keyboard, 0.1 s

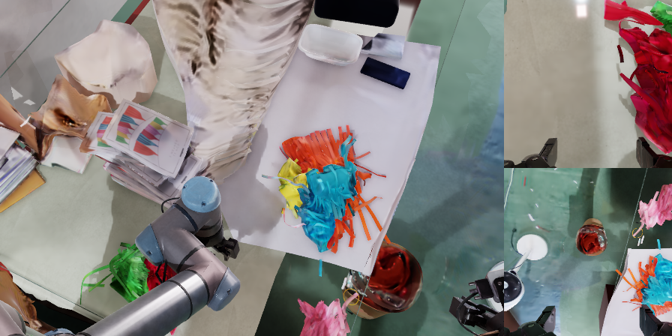R 406 830 171, 17 87 47, -95 1 31, 88. L -105 1170 389, 0 100 -5, -93 2 37, 84. Camera 1255, 0 88 47, 100 0 0

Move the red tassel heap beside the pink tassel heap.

L> a19 f2 w3 i1 q1
